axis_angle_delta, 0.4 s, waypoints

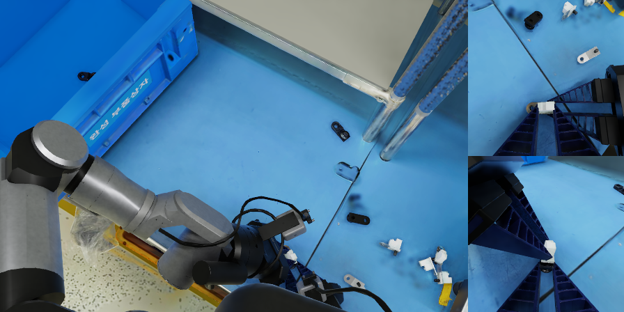R 242 -46 11, 65 59 -48, 67 -75 0, 18. L 255 -33 36, 24 -57 -78, -71 -65 26, 21. Camera 121 34 1132, 25 9 -96, 32 -95 0

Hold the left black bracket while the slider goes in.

right position: 0.0 0.0 0.0; rotation: -0.04 0.75 -0.66 0.2; gripper: 0.0
left position: -0.2 0.1 -0.6; rotation: -0.71 -0.67 0.20 5.5; gripper: 0.0
